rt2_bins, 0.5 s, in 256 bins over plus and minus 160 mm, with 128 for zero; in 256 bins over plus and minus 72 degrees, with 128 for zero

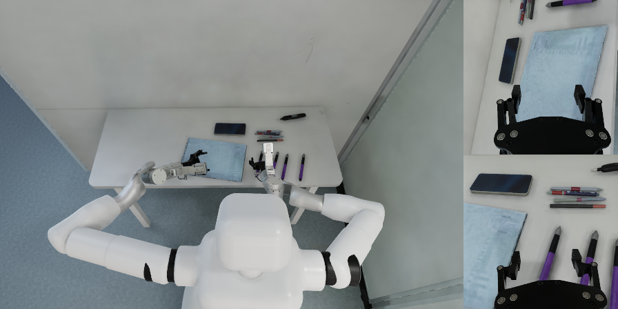R 518 -78 93, 85 11 -52, 12 -99 0, 67. L 470 169 143, 55 -66 -50, -77 -17 -62, 67. Camera -152 49 1179, 54 0 -84, 2 -100 1

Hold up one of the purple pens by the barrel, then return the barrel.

0 138 129 77 128 128 109 163 128 128 128 128 128 128 0
